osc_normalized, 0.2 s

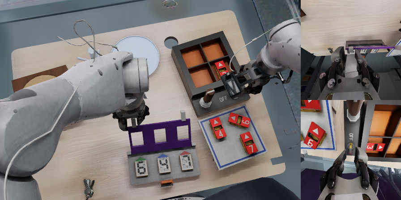R 425 -303 87, -6 32 -94, 98 18 0, 23. L 375 39 132, -15 1 -99, -9 -100 0, 28. Camera 128 39 1029, 32 -7 -95, -21 -98 0

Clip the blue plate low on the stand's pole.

[0.000, 0.000, 0.000, 0.000, 0.000, 0.000, 0.62, -0.004, -0.004, 0.093, -0.050, -0.022, -0.159, 0.55]
